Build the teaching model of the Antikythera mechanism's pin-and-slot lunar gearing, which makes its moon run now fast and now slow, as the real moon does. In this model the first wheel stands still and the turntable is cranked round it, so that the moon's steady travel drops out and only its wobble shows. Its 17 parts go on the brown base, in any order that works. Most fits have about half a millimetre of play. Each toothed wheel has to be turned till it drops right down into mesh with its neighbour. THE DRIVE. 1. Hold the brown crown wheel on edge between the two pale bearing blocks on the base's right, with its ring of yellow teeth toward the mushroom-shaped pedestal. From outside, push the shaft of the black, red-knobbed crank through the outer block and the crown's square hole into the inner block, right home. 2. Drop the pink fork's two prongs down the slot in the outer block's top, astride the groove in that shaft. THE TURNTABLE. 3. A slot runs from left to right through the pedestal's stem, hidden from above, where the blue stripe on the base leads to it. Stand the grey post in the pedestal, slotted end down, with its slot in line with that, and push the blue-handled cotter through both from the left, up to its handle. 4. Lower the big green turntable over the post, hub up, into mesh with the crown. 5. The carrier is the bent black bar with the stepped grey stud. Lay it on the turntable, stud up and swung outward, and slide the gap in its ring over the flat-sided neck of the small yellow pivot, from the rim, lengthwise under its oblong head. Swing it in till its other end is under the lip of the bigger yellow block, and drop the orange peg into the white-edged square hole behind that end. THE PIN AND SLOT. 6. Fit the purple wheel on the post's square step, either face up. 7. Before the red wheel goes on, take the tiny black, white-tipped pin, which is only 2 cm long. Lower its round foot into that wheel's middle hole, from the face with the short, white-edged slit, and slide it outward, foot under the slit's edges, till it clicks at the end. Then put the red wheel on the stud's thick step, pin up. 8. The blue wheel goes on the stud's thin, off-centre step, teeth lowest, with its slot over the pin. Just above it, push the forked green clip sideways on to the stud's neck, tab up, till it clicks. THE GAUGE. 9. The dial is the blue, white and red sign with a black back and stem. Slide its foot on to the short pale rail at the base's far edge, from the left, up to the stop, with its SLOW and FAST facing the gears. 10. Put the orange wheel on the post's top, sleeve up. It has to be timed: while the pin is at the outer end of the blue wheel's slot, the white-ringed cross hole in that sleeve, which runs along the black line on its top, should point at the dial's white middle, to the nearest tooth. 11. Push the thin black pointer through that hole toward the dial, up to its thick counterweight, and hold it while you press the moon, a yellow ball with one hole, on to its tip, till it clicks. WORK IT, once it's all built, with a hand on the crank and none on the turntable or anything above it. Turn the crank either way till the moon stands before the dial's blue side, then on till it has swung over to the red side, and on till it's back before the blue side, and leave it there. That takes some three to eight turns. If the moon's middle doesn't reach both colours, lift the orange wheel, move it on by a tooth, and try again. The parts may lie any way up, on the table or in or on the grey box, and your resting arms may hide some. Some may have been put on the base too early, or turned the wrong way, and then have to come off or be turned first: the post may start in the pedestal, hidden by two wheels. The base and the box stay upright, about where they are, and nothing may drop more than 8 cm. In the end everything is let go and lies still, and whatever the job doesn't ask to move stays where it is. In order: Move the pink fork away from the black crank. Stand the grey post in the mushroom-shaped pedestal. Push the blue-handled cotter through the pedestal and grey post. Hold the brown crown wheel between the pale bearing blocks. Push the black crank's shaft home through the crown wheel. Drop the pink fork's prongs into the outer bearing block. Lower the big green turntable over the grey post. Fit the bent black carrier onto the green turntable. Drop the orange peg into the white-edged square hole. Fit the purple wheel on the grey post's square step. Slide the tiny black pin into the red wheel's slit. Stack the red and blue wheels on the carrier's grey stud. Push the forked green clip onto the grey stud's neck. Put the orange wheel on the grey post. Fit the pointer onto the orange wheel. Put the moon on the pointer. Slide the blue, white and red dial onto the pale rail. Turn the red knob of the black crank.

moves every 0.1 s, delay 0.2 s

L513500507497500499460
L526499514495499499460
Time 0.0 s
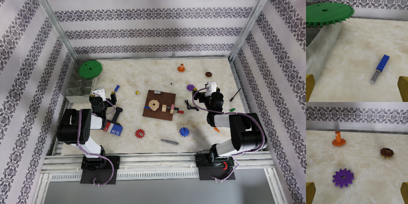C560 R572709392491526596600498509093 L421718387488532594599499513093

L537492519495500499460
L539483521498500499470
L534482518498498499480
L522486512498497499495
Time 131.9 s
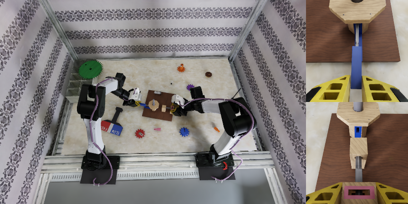C560 R523729365420558515518500598030 L477731375570570487480502402010

L499504500
L499505499
L499505499
L498505499
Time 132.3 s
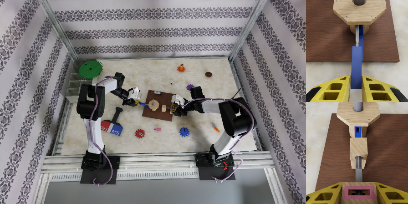C560 R523729365420558515518500598030 L477730376571569487480502402010

L499505499
L496505499
L493506499498500503490
L493505499498500503490
L494504499
L494502500
L494502501
L494502501
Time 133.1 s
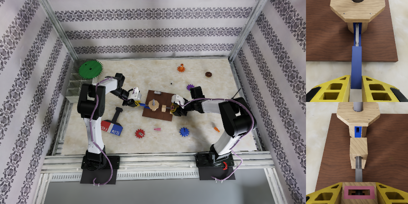C560 R523729365420558515518500598030 L476731375571569485480499402010

L494502501
L495501501
L496501501
L498500501
hold
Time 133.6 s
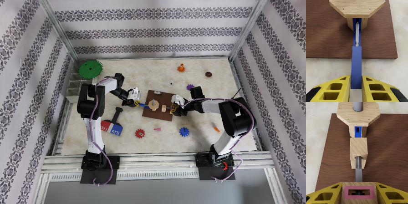C560 R523729365420558515518500598030 L475732375570570486481499402010

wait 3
L501499500
L502498500
L503498500
L504498500
L504498499
L505498499
L506498499
L506498499
L507498499
L507498499
L507498499
L508498499
L508498499
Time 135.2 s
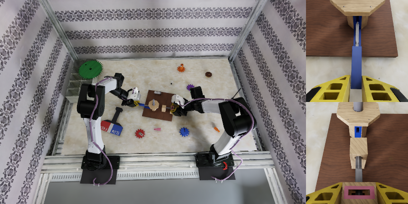C560 R523729365420558515518500598030 L475732375570570486481499402010

L508498499
L508498499
L508498499
L506498500
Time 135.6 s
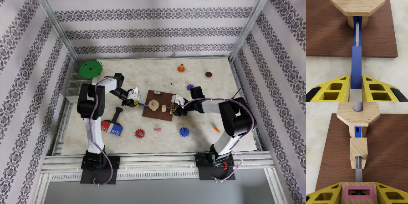C560 R523729365420558515518500598030 L475732375569570486481498402010

L504499502
L501499502
L501499502
L500499500
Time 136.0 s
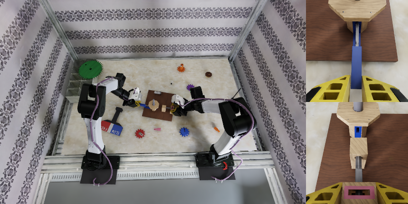C560 R523729365420558515518500598030 L477732375569571486481499402010

hold
hold
L501499499
L502498498
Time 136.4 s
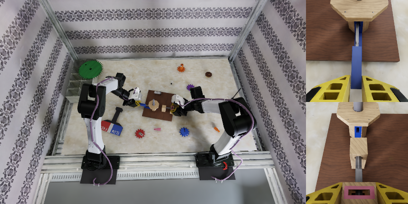C560 R523729365420558515518500598030 L477732375569571486481499402010

L503497498
L503497498
L504497498
L505498498
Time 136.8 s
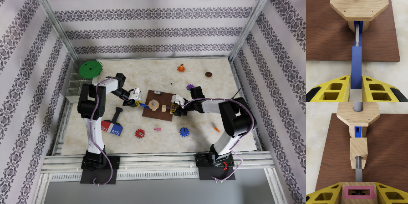C560 R523729365420558515518500598030 L477732375570571486481499402010

L506497498
L507498498
L508498498
L509498497
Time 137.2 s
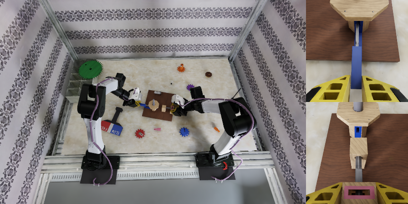C560 R523729365420558515518500598030 L477732375569571486482499402010

L510498497
L511498496
L512498496
L514498496
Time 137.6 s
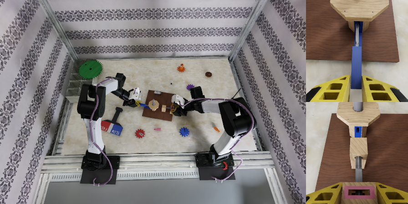C560 R523729365420558515518500598030 L477732375569571487483498402010

L513498496501502498490
L513499496501502497490
L513499497501502497490
L513499497501503497490
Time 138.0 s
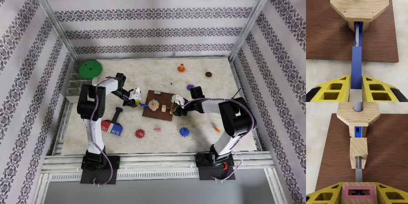C560 R523729365420558515518500598030 L477732375568572487484498401010

L513499497500503497490
L513499497500503497490
L513499497501503497490
L513499497501503497490
L513499497501503497490
L513499497500503497490
L513499497500503497490
L513499497500503497490
L513499497501503497490
L507500498500503497490
L502501499500503497490
L499501500500503497490
L498502501501503497490
L498501501500502497490
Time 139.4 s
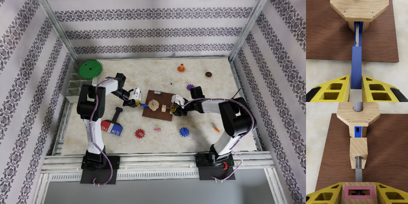C560 R523729365420558515518500598030 L477732375569572488483500401010

L498502501
L499501501
L499501501
L500500501
